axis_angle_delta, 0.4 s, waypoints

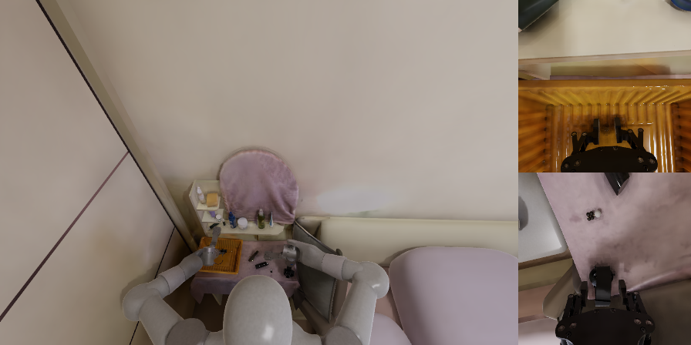R 396 -128 46, 1 0 -100, 98 -20 1, 46. L 514 293 18, 50 0 -86, 0 -100 0, 23. Camera -48 -10 1288, 70 5 -71, 4 -100 -3

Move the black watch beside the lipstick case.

right position: -0.5 0.1 -0.4; rotation: 0.39 0.87 -0.30 0.8; gripper: 4.6
left position: 0.2 0.0 0.0; rotation: 0.87 0.29 -0.41 0.1; gripper: 2.2
